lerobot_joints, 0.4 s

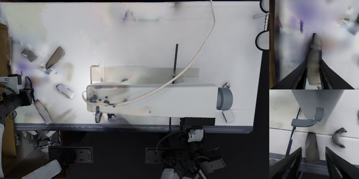R joints -56 52 14 -32 -36 -58, 170 -309 35, 64 8 -76, 14 -99 0, 58. L joints 32 105 63 -37 7 24, 309 399 21, 21 -1 -98, 13 -99 3, 30. Camera 480 -88 857, -19 2 -98, 0 -100 -2
{"right_j1.pos": -56.2, "right_j2.pos": 51.8, "right_j3.pos": 13.9, "right_j4.pos": -31.9, "right_j5.pos": -35.6, "right_j6.pos": -57.7, "right_grip.pos": 59, "left_j1.pos": 31.8, "left_j2.pos": 105.3, "left_j3.pos": 62.5, "left_j4.pos": -37.1, "left_j5.pos": 6.5, "left_j6.pos": 23.8, "left_grip.pos": 31}

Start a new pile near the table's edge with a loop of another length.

{"right_j1.pos": -56.2, "right_j2.pos": 51.8, "right_j3.pos": 13.9, "right_j4.pos": -31.9, "right_j5.pos": -35.5, "right_j6.pos": -57.7, "right_grip.pos": 59, "left_j1.pos": 31.5, "left_j2.pos": 85.6, "left_j3.pos": 51.8, "left_j4.pos": -41.6, "left_j5.pos": 3.8, "left_j6.pos": 13.2, "left_grip.pos": 28}
